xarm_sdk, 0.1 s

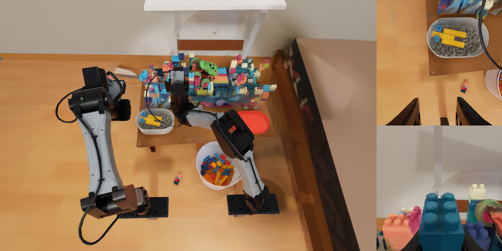R 538 75 247, 100 -1 5, -1 -100 2, 24. L 276 269 317, 46 -3 -89, -2 -100 2, 32. Camera -131 46 927, 50 -2 -87, -3 -100 0
right.set_servo_cartesian([537.5, 75.0, 246.5, 23.1, -86.6, 156.5])
right.set_gripper_position(205)
left.set_servo_cartesian([276.0, 268.8, 316.9, 178.4, -27.3, -0.3])
left.set_gripper_position(280)

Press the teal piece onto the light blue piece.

right.set_servo_cartesian([537.6, 75.0, 237.5, 48.6, -86.3, 131.0])
right.set_gripper_position(0)
left.set_servo_cartesian([275.9, 268.7, 317.0, 178.4, -27.4, -0.3])
left.set_gripper_position(272)
